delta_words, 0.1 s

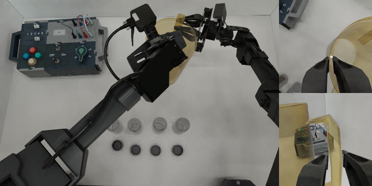R 106 638 410, -96 4 29, 29 1 96, 20. L 5 571 277, -20 88 42, 89 -2 45, 6. Camera 835, -4 96 26, 100 4 0

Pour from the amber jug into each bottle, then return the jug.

R down 14 near 2 tipnear 1 close 20 L left 3 down 16 tipnear 1 ccw 1 close 6
